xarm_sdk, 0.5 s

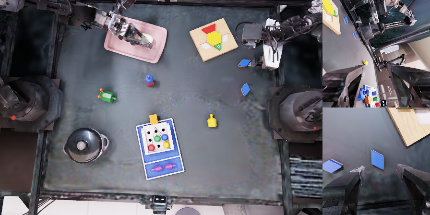R 188 -300 63, 4 26 -96, 100 -8 2, 51. L 191 58 125, -42 -91 1, -30 15 94, 37. Camera -104 4 708, 15 1 -99, 4 -100 0
right.set_servo_cartesian([188.3, -299.7, 62.9, 179.0, -15.4, 85.6])
right.set_gripper_position(627)
left.set_servo_cartesian([191.4, 58.3, 124.6, 89.6, -19.5, -24.8])
left.set_gripper_position(458)

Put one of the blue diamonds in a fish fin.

right.set_servo_cartesian([184.7, -304.3, 56.3, 180.0, -14.8, 84.3])
right.set_gripper_position(621)
left.set_servo_cartesian([191.6, 58.2, 124.5, 89.6, -19.4, -24.8])
left.set_gripper_position(468)
